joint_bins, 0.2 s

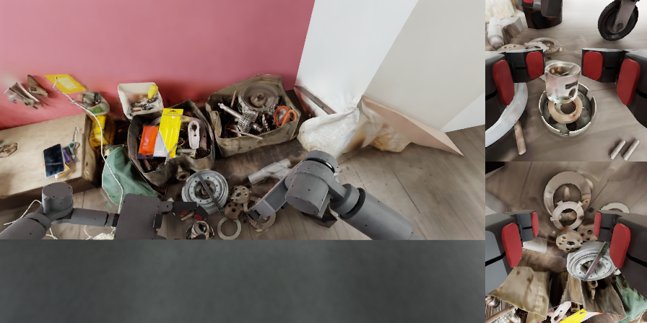R joints 119 -103 33 82 14 -95 16, 447 -77 132, 17 18 -97, -71 71 0, 105. L joints -87 -74 101 -65 -86 74 113, 355 140 107, 1 -90 -44, -100 0 0, 28. Torso joints 48. Base. Camera 140 -2 962, 51 0 -86, 0 -100 0

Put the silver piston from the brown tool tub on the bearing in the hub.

128 128 128 128 128 128 128 253 127 127 128 133 127 128 132 46 128 128 128 128
